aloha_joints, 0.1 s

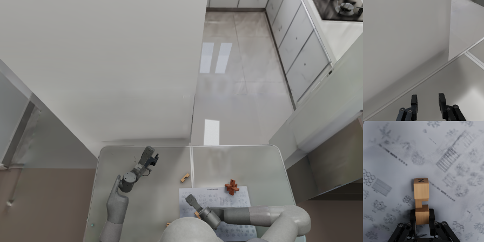R joints 44 43 -98 -123 112 40 -70, 175 -90 20, 5 5 -100, 66 -75 0, 17. L joints -3 29 10 -110 -10 46 -23, 505 176 184, 74 -38 -55, -52 -84 -13, 33. Camera 79 29 1342, 48 -1 -88, -2 -100 0
[-0.055, 0.500, 0.172, -1.921, -0.179, 0.810, -0.395, 0.47, 0.763, 0.748, -1.715, -2.148, 1.958, 0.700, -1.214, 0.25]

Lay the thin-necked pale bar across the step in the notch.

[-0.233, 0.724, 0.368, -1.939, -0.169, 0.953, -0.673, 0.46, 0.794, 0.750, -1.730, -2.163, 1.988, 0.695, -1.224, 0.07]
